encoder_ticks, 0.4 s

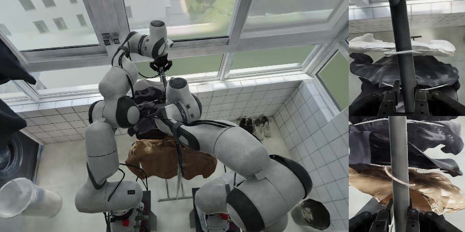R joints 24 -27 3 -149 5 122 19, 339 -41 1364, -2 5 -100, 8 -100 -5, 24. L joints 2 47 -34 -60 25 102 -30, 731 11 1351, 3 -1 -100, 5 -100 1, 25. Camera -142 -19 2300, 50 -3 -86, -6 -100 0
2315,1739,2087,350,2111,3438,2260,24,2076,2583,1664,1371,2329,3205,1704,25

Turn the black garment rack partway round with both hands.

2325,1743,2118,324,2142,3491,2331,0,2047,2624,1666,1412,2328,3194,1723,0
